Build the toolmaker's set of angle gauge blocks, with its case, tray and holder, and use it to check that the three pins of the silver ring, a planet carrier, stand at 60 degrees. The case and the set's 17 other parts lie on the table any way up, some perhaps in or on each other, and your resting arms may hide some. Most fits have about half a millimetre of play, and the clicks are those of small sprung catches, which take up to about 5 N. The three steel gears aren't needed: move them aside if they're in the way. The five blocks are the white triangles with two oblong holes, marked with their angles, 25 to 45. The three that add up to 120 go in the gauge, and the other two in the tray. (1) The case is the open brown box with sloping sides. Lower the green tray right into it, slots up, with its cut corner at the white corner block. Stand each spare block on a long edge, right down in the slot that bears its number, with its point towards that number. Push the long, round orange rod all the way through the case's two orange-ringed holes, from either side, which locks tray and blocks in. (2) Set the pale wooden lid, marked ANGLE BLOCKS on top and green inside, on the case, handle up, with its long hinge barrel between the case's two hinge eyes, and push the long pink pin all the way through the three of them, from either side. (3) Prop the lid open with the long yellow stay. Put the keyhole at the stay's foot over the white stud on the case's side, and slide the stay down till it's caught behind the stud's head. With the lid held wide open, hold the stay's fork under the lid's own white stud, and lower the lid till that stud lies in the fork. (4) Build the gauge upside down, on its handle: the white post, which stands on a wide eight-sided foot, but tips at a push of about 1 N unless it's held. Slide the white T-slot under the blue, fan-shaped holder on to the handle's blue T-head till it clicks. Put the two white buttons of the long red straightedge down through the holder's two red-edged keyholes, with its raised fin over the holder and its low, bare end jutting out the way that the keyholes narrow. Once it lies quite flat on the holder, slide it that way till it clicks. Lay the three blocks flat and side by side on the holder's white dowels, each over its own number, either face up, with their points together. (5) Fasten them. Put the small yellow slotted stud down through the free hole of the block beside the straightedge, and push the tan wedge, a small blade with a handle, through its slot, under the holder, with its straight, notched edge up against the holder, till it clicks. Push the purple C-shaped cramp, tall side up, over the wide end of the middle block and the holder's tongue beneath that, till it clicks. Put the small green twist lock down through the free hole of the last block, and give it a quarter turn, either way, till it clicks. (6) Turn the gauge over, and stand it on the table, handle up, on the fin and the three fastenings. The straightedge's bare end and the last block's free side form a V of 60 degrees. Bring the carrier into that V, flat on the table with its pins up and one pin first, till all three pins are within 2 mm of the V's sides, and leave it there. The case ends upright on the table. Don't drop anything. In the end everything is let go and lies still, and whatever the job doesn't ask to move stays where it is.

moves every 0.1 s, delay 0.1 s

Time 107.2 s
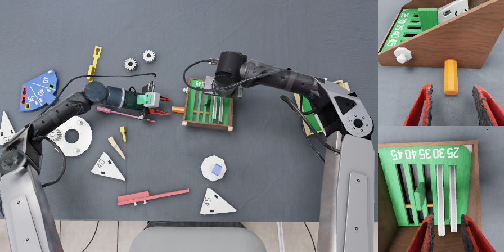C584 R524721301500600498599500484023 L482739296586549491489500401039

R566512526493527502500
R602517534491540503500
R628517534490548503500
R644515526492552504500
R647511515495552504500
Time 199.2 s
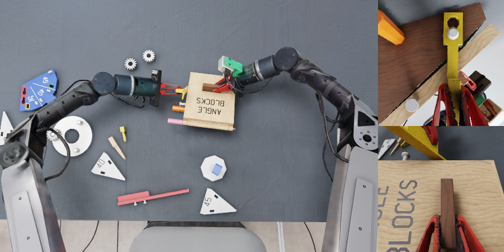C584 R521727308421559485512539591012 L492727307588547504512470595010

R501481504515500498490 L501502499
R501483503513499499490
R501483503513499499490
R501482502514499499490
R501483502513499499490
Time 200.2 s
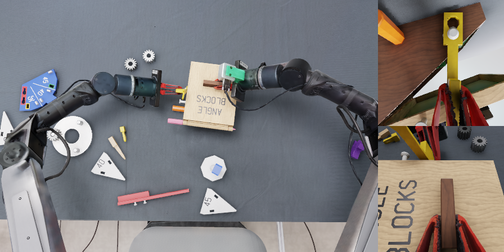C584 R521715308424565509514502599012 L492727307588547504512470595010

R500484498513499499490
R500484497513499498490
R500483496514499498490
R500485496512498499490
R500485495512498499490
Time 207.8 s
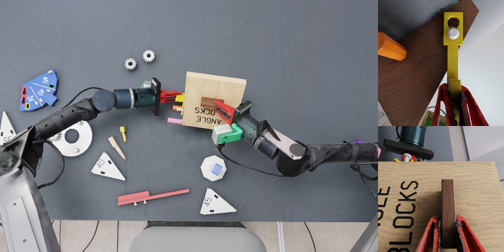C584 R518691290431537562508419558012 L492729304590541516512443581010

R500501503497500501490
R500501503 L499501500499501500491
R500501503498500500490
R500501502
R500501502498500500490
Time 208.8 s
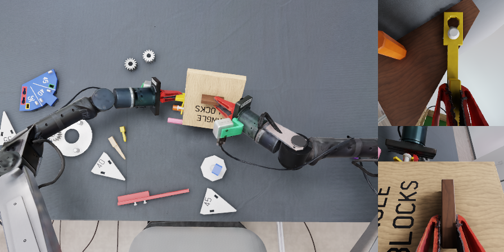C584 R519693292430541558509424564012 L492729304590541515512445583010

hold
hold
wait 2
R500500501499500500522 L499501500500500500523
R500500501499500500522 L499501500500500500523
R500499502501501500517 L498500500499500500517
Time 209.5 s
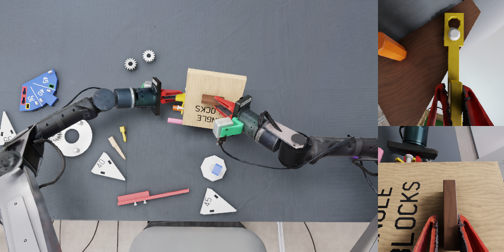C584 R518694292429542557509426567030 L494731302590541514512446583030

R503497504 L494495504
R503498502 L494496504
R503498502 L495496503
R502498502 L496498502
R504497499 L494497501
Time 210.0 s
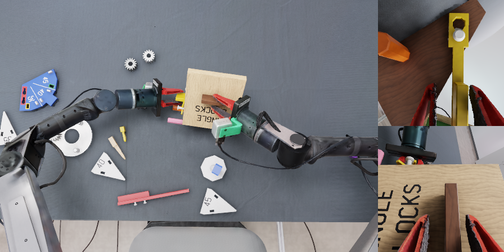C584 R518693292429542557509425566033 L492730303590542515512445583032

R507496496 L492496499
R509495495 L490495499
R509495494 L490495498
R510494494 L492495498
R510494494 L494495499
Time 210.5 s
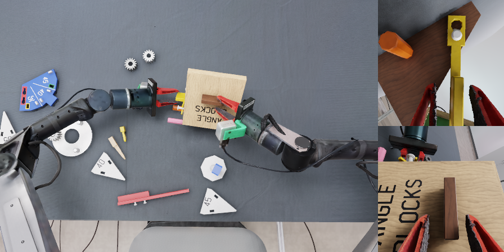C584 R521692290430541558509425565033 L488729303590542515511446583032

R510494494 L495495499
R509494494 L496494499
R508495495 L497495499
R507496496 L497496499
R506496496 L498497499
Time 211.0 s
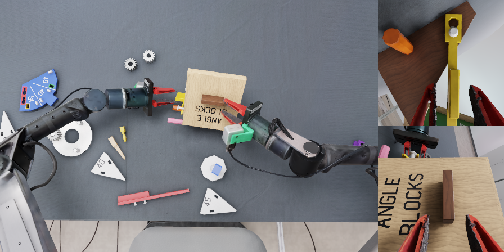C584 R525690288430542558510425565033 L486727303590542515512445583032

R505496496 L498497499
R505496496 L498497499
R504496496 L498497499
R504496496 L498497499
R503497496 L499496499
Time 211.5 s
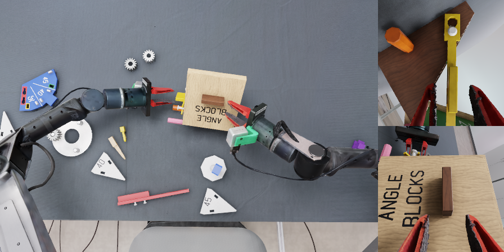C584 R527689286430542558510425565033 L485726303590542515512445583032

R503497497 L499497499
R503497497 L499497499
R503497497 L499498499
R502497497 L499498499
R502497497 L499498499
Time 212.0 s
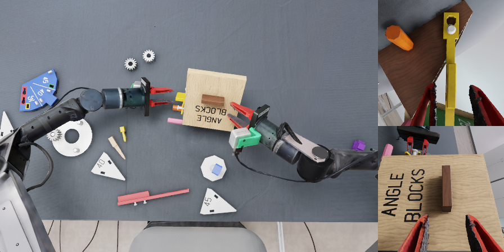C584 R528688285431542559510425566033 L485725303590542515512445583032

R501497497 L499498498
R502497497 L500498499
R502498497 L500498499
R502498497 L500498499
R502498498 L499498499
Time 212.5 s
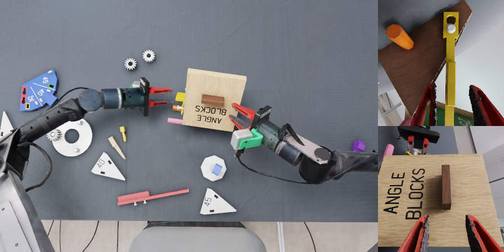C584 R529688284431542559510425566033 L484725302590542515512445583032

R502497497 L499498499
R501497497 L499498500
R501497497 L499499500
R501498498
R501498498
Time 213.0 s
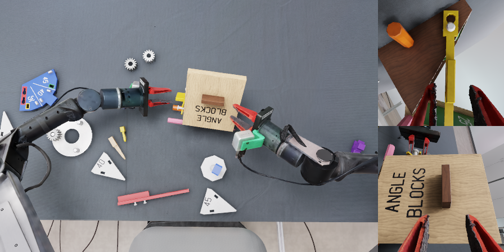C584 R530687284430542558510425566033 L484724302590542515512445583032

R500498499
R500498499
hold
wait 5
R499501499499500501500
R498504497496500503500
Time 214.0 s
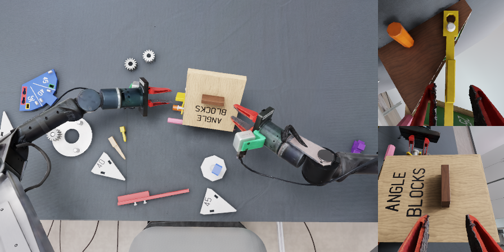C584 R530687283430542558510425566033 L484724302590542515512445583032

R497508494492500506500
R496512491487501509500
R496516489482501511500
R496519487479502513500
R496520486476503515500
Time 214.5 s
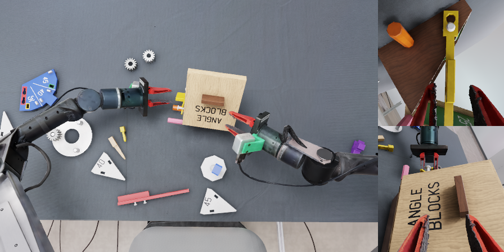C584 R526690278422540548522445581033 L484724302590542515512445583032

R496521483472503517500
R496521481469503518500
R498520480467503518500
R499518479466504519500
R500516479464504520500
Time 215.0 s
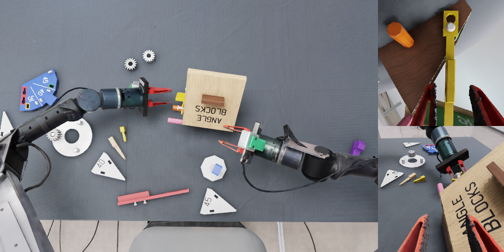C584 R523696268410532531534505594033 L484724302590542515512445583032

R502514479463503519500
R504512481462504519500
R506509483461504520500
R509509485462504519500
R511508486463503518500
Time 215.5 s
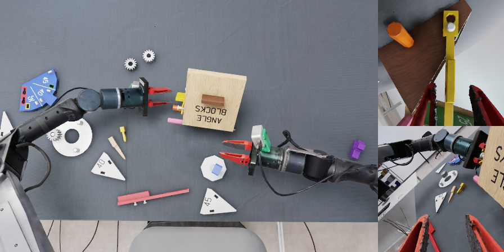C584 R523698258403512520522573565033 L484724302590542515512445583032

R513507488466502518500
R514506491467502518500
R516506493468502516500
R516505494471502515500
R516504495474502514500
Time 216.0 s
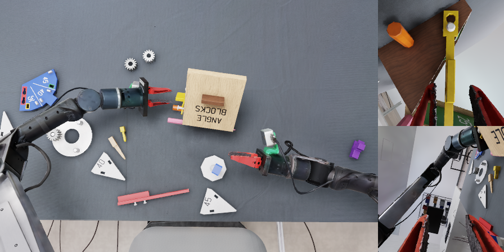C584 R530696254403490521493599515033 L484724302590542515512445583032

R515505496477501512500
R514505497481500510500
R512505498485501508500
R509505499489501506500
R506505499493500503500
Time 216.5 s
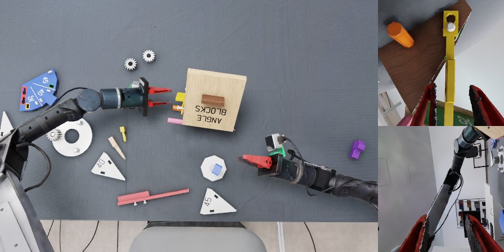C584 R535696253406479527474596486033 L484724302590542515512445583032

R503505500497500500500
R502504500
R501504500
R501504500
R501504500
R501503500
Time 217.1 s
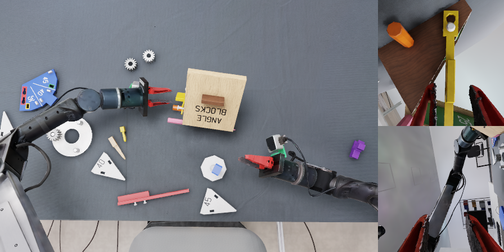C584 R536697253406479527474595483033 L484724302590542515512445583032

hold
hold
R499504499494500501500
R496512498481500505500
R493522494464501509500
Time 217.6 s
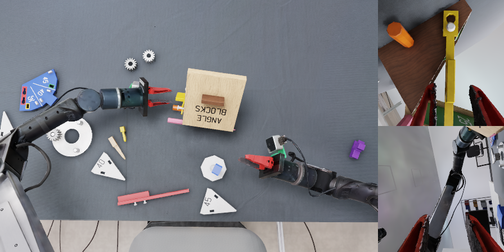C584 R537698253407480530471592473033 L484724302590542515512445583032

R489534488451500512500
R486542480444500514500
R484545474443501515500
R484543470446501515500
R485534471456501513500
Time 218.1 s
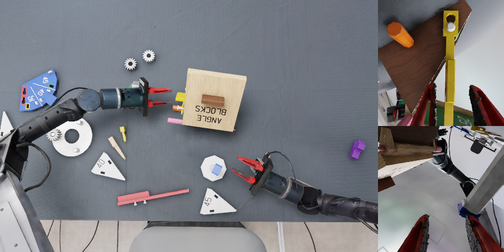C584 R533718246411495546454524414033 L484724302590542515512445583032

R489521478473500508500
R493507487489500504500
R496500495497500502500
R497498498
R497498499
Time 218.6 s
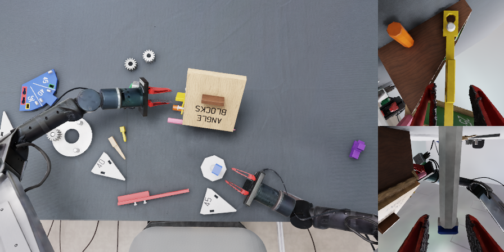C584 R530724241412500547453500412033 L484724302590542515512445583032

R497498500
R498498500
R498498500
hold
hold
hold
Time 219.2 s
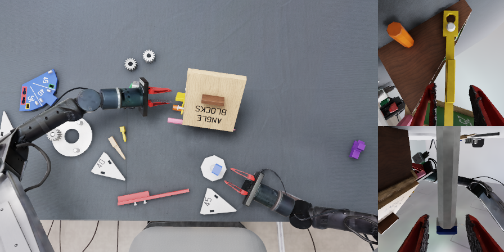C584 R530724241412499547453500412033 L484724302590542515512445583032

hold
hold
R496499502500500500515
R491499505501500500515
R490499505501499500508
R489498506
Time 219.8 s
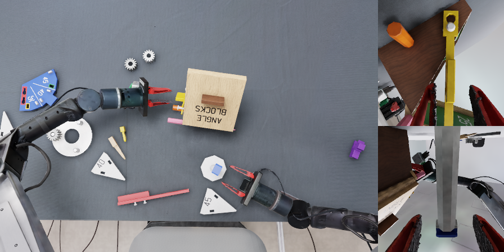C584 R527724242412499547453499412047 L484724302590542515512445583032

R491499506
R491499505
R492499504
R493500504
R494501504
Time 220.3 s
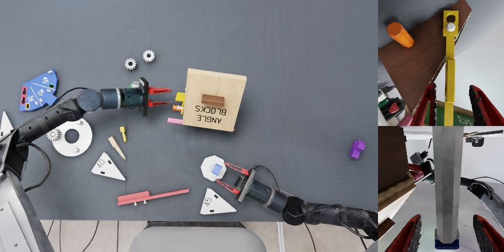C584 R524723244412499547453499412047 L484724302590542515512445583032

R495502504
R495502504
R496502504501500498500
R496502504
R497501503
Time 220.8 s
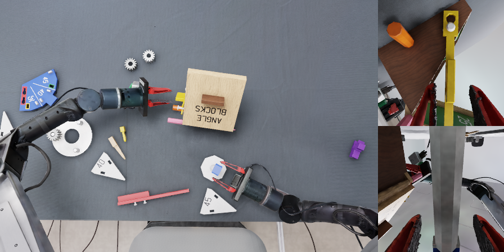C584 R521724245411499547453500411047 L484724302590542515512445583032

R497501503
R497501503
R497501503
R497501502
R498501502
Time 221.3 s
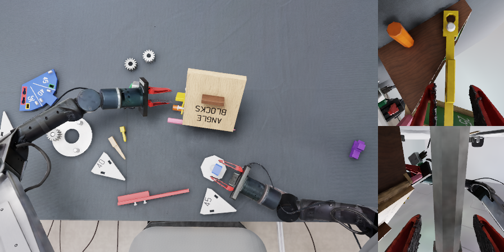C584 R520723246411499546454500411047 L484724302590542515512445583032

R498501502
R498501502
R498501502
R498501502
R498501502
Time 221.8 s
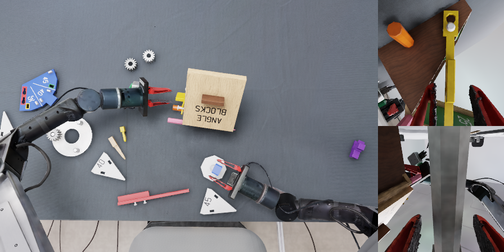C584 R519723246411499546454500411047 L484724302590542515512445583032

R498501503
R498501503
R498502503
R499502502500500500460
R500502501500500500460
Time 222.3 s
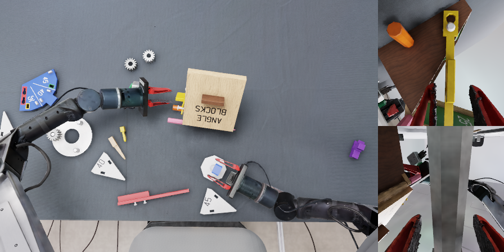C584 R517723247411499546454499411034 L484724302590542515512445583032

R501503501500500499467
R501503501501500499477
R501502501500500499477
R501502501500500499477
R501502501
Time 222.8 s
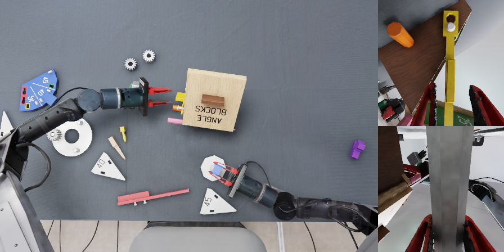C584 R517723247411499546454499411024 L484724302590542515512445583032

R501502501
R501502501
R501502501
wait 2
R500495500
R500489499
R500487499
R502484499
R500478499
R499478499501500503490
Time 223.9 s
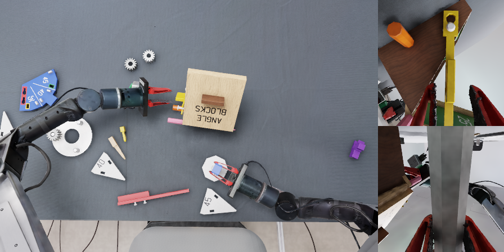C584 R518722247411504546454500411024 L484724302590542515512445583032

R498482500501500504490
R497486499501500504490
R496486499501500504490
R497487499501500504490
R497487499501500504490
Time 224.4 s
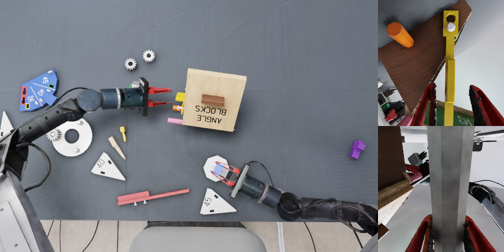C584 R519720247411502546454500411024 L484724302590542515512445583032

R497489500
R498493500
R499496500
R499498500
hold
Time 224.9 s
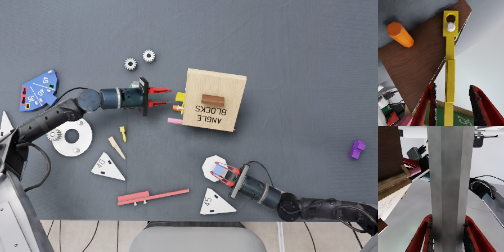C584 R518718247411500546454500411024 L484724302590542515512445583032

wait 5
R499499500503500499490
R498497500507500497490
R497496500511499496490
R497495501513499496490
R496495501516499494490
R495495501519499493490
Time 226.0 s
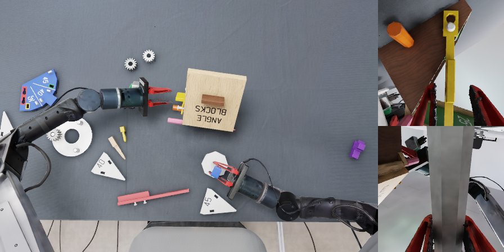C584 R516715247411497545456520413024 L484724302590542515512445583032

R494493501522499493490
R494493501524500493490
R494493501526500492490
R493493501529500491490
R493492501531501491490
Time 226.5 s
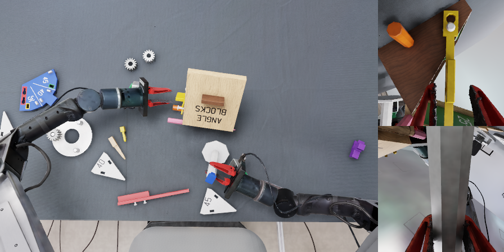C584 R513710246409490540462561431024 L484724302590542515512445583032

R492492501532501491490
R492491501533502491490
R492491501534502491490
R492491500535503491490
R492492500536503491490
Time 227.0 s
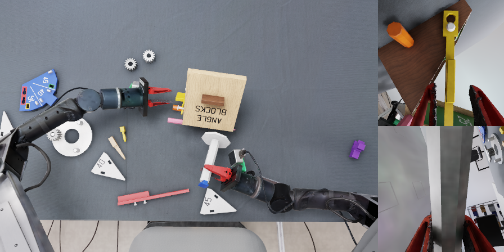C584 R509705246408482535474594480024 L484724302590542515512445583032

R492492500536503492490
R492492500537504492490
R492492500537505493490
R492493500537505493490
R493494500536505494490
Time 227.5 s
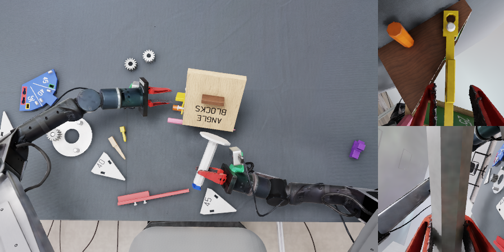C584 R505700244407475526488589544024 L484724302590542515512445583032

R493494500535505494490
R493494501535506495490
R493494501533506496490
R494495501531506496490
R494495501529506497490
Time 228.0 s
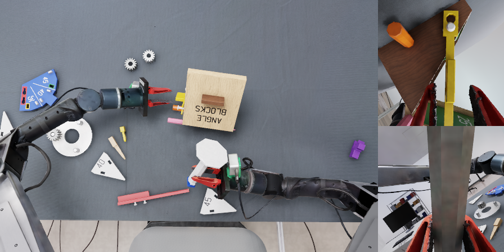C584 R502697243406470518500552585024 L484724302590542515512445583032

R495496501528506497490
R495497501526505497490
R495498501523505498490
R496499502520505498490
R497499501517504499490
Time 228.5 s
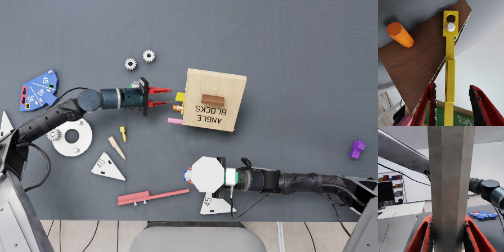C584 R500694243406467511510504599024 L484724302590542515512445583032

R497499502515503499490
R498500502512503499490
R498500503508503499490
R499501502504502500490
R500501502
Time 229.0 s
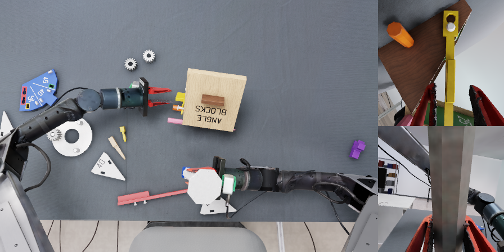C584 R499693242406467508514484598024 L484724302590542515512445583032

R500502502
R500502503
R500503503
R501502503
R501502502
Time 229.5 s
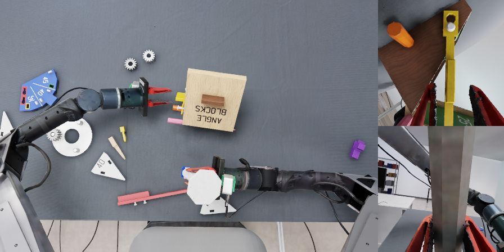C584 R499693243406466508514484598024 L484724302590542515512445583032

hold
hold
R500501500503501499490
R500502500506502498490
R499504500509502498490
